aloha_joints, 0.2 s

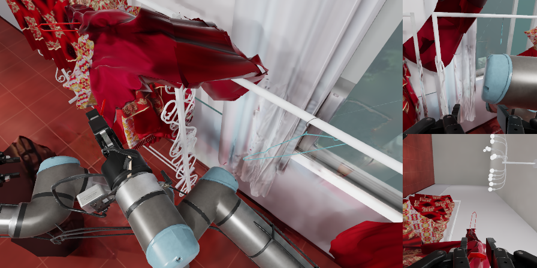R joints 170 -95 75 -159 -106 89, 44 336 1936, 44 90 0, -1 1 100, 29. L joints 36 -133 -15 -189 77 -5, -91 705 1598, 70 -60 -38, -65 -76 0, 54. Camera -127 -2 2360, 48 26 -83, 48 -88 0
[0.627, -2.323, -0.267, -3.297, 1.350, -0.091, 0.62, 2.966, -1.661, 1.302, -2.779, -1.852, 1.560, 0.34]

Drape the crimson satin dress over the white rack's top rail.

[0.627, -2.323, -0.267, -3.297, 1.350, -0.091, 0.62, 2.972, -1.664, 1.319, -2.798, -1.858, 1.551, 0.00]
